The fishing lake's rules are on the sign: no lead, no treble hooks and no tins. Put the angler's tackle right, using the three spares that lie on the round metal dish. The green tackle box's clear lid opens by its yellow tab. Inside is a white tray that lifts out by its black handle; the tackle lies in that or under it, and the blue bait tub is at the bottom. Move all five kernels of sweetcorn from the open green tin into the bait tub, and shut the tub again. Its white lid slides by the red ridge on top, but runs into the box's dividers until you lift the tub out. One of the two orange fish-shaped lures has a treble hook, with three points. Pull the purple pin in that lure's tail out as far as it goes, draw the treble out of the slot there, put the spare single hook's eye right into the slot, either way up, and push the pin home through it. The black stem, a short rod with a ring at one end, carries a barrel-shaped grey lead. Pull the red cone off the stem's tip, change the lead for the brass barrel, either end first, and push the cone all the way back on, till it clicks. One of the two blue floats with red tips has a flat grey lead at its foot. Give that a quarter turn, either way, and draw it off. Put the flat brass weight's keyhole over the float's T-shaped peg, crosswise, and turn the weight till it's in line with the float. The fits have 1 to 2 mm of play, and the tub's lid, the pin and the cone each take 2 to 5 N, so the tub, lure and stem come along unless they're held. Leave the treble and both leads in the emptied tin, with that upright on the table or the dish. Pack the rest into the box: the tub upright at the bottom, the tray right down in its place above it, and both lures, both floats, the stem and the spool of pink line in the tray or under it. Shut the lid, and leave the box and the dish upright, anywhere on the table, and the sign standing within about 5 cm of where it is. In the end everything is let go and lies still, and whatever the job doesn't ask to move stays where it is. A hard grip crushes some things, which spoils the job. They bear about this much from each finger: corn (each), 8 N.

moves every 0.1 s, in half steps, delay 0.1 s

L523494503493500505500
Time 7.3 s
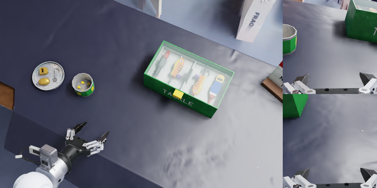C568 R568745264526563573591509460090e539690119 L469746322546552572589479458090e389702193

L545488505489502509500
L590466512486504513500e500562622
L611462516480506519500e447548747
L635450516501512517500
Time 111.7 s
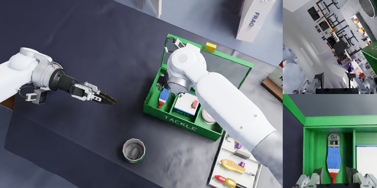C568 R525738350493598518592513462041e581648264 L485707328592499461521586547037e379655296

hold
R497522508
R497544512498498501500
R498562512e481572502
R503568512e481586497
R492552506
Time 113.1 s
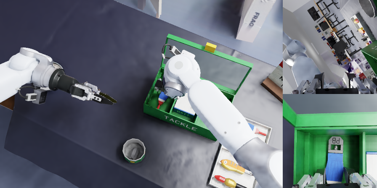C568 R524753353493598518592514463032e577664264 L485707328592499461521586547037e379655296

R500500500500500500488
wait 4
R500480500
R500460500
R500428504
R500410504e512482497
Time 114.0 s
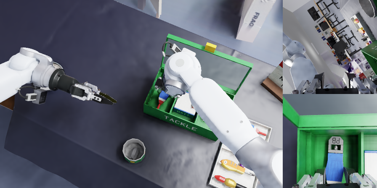C568 R525744353493598517592513463032e579661263 L485707328592499461521586547037e379655296

R501406502503500503490e520486491
R494414496506498508490
R498444481516496517490
R499466468524494527490
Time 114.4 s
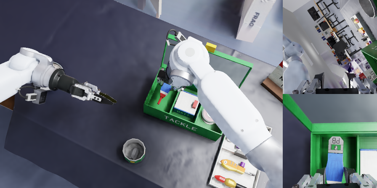C568 R524730352487596523591521465032e586661256 L485707328592499461521586547037e379655296

R502486443532492539490 L521504498
R492484431540490548490 L539510494
R497486421541488550490e591568322 L571514487e523530512
R493484418541488550490 L589520484e530538515
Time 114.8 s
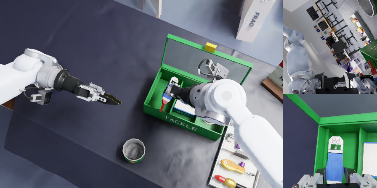C568 R525726339453574548578561484032e605670227 L494710328592500461520586547037e383658298

R496484419541486550490 L604520479498500496500
R499486420541484550490 L609522480
R504490422540482548490 L595520479
R506492423540482548490e506510421 L584514482
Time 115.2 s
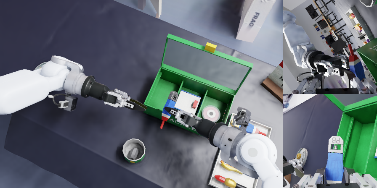C568 R524721324425534557551584516032e611678202 L514715324592499462521586546037e390664302

R511494430539482546490e497516453 L563506484
R512502427538480543490 L550500481
R512508447527486532490 L526498489e508516499
R509508466521490524490 L510496493e503514497
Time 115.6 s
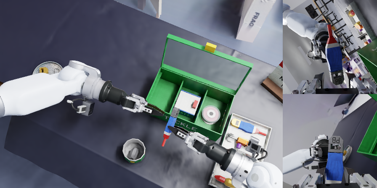C568 R525720312414500552525588541032e610681195 L522715321592498461521586546037e394667304

R504502485512496512490
R503510497
hold
hold
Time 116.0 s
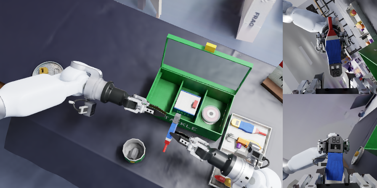C568 R526720311414493550519587546032e609684196 L523715321592498462521586546037e394668303

hold
L516504497494498507500
L534506492490496513500
L539498485493498509500
L539492484
L529492487
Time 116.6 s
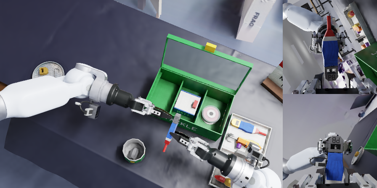C568 R525720310414493550519587546032e609684196 L530717319593503463514590542037e395668304

L523494492
L514496496
L510496498
L506496499500500500478
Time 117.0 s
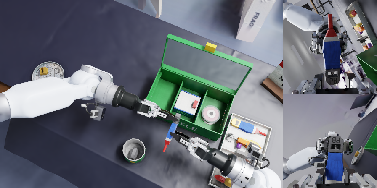C568 R526720310414493550519587546032e609684196 L532716318593503463514589542037e396668304

L504496500500500500478
L503496501500500500484
L503498503500500500488
L503498503500500500488
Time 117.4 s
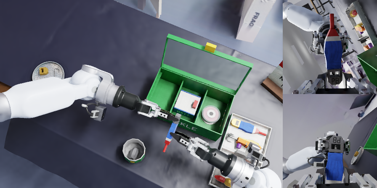C568 R526721311414495551521587545032e610683194 L532717318593505464512590543028e395667304

L501498502500500500488
L501500502
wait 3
R497500499496504491490 L501500502504494509490
R497500499492510482490 L501502502508490518490
R496492495491512478490 L498492496511488521490
R496490495490512476490 L499492498512486523490
R496490495489512474490 L497492497513486525490
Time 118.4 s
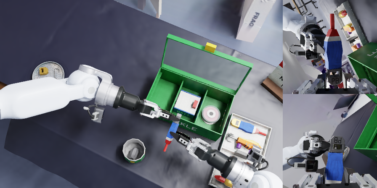C568 R526722311420514559540585535032e612677189 L533718319594523474492587549028e390662302

R494490496489512474490 L497492497511488526490
R494490496490512476490 L497492499511488526490
R496490495490514476490 L499492498513486525490
R496492495489514474490 L499494498513486525490
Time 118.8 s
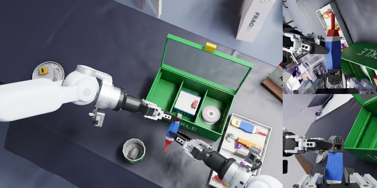C568 R526722311431533565559578522032e614671185 L532718319589543486471579554028e385656301

R494492496489512474490 L497494499513486525490
R495490498489512474490 L498492501513486525490
R497492497491514473490e499502503 L499492498513488525490
R497492497492512475490e497508508 L499494498512490523490
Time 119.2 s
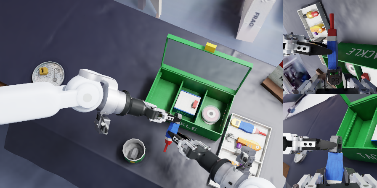C568 R526721311446551567574566510032e615670185 L532718319580560499451567555028e385652302

R497494497491510480490 L501496497511490521490
R497494499495506489490 L502494499507494512490
R498492501 L502494499
R498496501 L504494505e499510498
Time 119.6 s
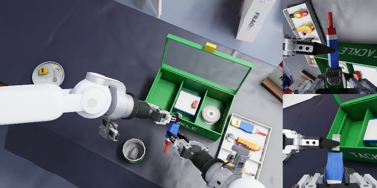C568 R526721310452557567579561505032e615671187 L532717319575566504444561556028e387651303

R498496501 L507492510e503510501
L508492514
L507492512
L507490512
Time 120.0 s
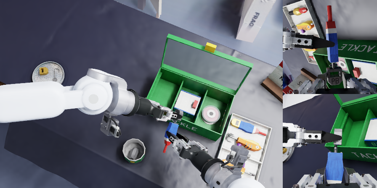C568 R525720310452556567579561505032e615671187 L533716322575566504444561556028e388652304

R503500503 L508488514
R503502503 L506492508
R503502501 L503494501
R504502500 L501496497
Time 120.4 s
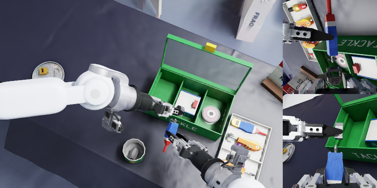C568 R526720310452556567579561505032e615671187 L534715324575566504444561556028e389651304

L501496497
L501498497
L501498497
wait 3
L501494506
L504488514499500503490
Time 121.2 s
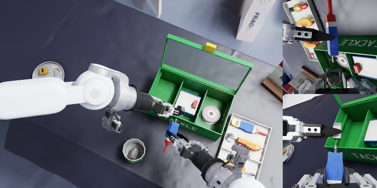C568 R526720310452556568579561505032e615671187 L534715323575566504444561556028e389651304

L486484502498496512490
L467484484500494520490
L439484454497496534490
L420484441495494544490
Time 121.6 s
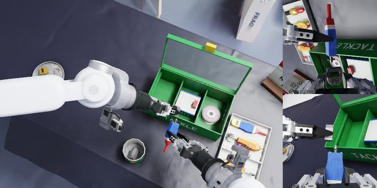C568 R526720310452556567579561505032e615670187 L526713321564577505433553552028e389647305

L419498437495494545490
L419520439496492547490
L431556445493492551490
L440582452494492553490
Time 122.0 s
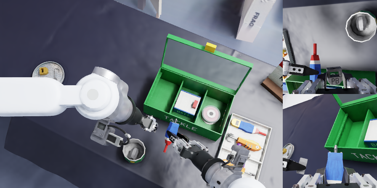C568 R526720310452556567579561505032e615670187 L508720308529596504414524544028e397641309

L449596463493492551490e590510542
L456596469492492547490e594512536
L472580481493494529490
L486564493497498514490
